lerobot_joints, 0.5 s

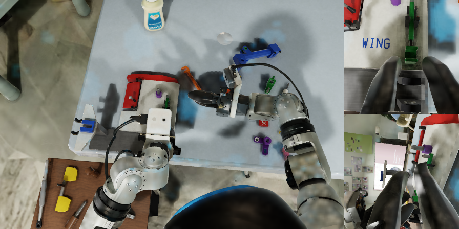R joints -42 -36 -2 38 87 66 26, 344 -97 78, 52 84 -14, 5 -20 -98, 16. L joints -47 19 -31 -16 -82 63 65, 299 -6 49, 62 -29 -73, -41 -91 2, 22. Camera 111 33 661, 33 -11 -94, -32 -95 0
{"right_j1.pos": -42.4, "right_j2.pos": -36.3, "right_j3.pos": -1.8, "right_j4.pos": 38.1, "right_j5.pos": 86.7, "right_j6.pos": 65.9, "right_j7.pos": 26.4, "right_grip.pos": 21, "left_j1.pos": -46.6, "left_j2.pos": 19.0, "left_j3.pos": -30.5, "left_j4.pos": -15.6, "left_j5.pos": -82.2, "left_j6.pos": 62.6, "left_j7.pos": 64.5, "left_grip.pos": 28}

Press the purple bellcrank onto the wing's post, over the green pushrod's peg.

{"right_j1.pos": -42.4, "right_j2.pos": -36.3, "right_j3.pos": -1.8, "right_j4.pos": 38.1, "right_j5.pos": 86.7, "right_j6.pos": 65.9, "right_j7.pos": 26.4, "right_grip.pos": 20, "left_j1.pos": -45.4, "left_j2.pos": 19.7, "left_j3.pos": -27.1, "left_j4.pos": -22.0, "left_j5.pos": -93.5, "left_j6.pos": 66.1, "left_j7.pos": 75.6, "left_grip.pos": 27}
